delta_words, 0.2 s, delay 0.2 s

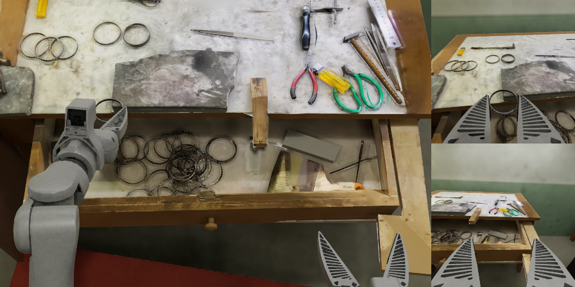R 242 939 279, 3 42 91, 100 -3 -2, 119. L -219 1010 565, 7 60 80, 100 0 -9, 58. Camera 1060, 0 90 44, 100 0 0

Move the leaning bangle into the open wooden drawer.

L left 25 down 28 near 34 tipnear 1 ccw 4 tipleft 1 close 3
